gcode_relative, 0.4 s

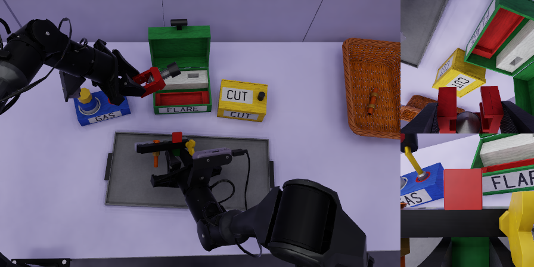R 277 21 81, 84 40 -37, 27 -89 -35, 26. L 388 104 209, 9 -65 -75, 93 33 -18, 44. Camera -4 -6 855, 39 -4 -92, -1 -100 4

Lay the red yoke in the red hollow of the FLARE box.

T1 G91 G1 X6.5 Y-9.6 Z22.6 A-6.9 B-4.9 C6.1 S0.6
T2 G91 G1 X29.7 Y-23.9 Z-37.4 A7.5 B-1.9 C-6.3 S0.0
